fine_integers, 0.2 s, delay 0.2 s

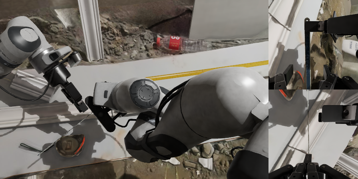R 487 28 114, 43 25 -87, 74 45 50, 2. L 466 117 123, -74 -45 -50, -43 -25 87, 66. Camera 72 19 963, 46 -9 -88, -19 -98 0
48724,2802,11356,13824,24481,6478,185,46617,11692,12259,18697,-10689,-6077,6588

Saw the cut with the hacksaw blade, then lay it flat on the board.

51035,2393,10883,10890,26785,5132,48,49132,13909,11553,19401,-13329,-3651,8840
